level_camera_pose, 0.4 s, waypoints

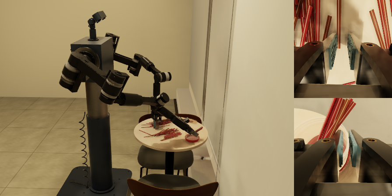R 299 831 1632, 74 64 21, 28 0 -96, 9. L 62 876 1830, -1 100 0, 44 0 -90, 16. Camera 891, 0 34 94, 100 0 0
R575708658574564521528500404009 L516719708499600500544500410016

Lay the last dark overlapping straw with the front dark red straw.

R575708658574564521527500404003 L516719707500600499543499410000
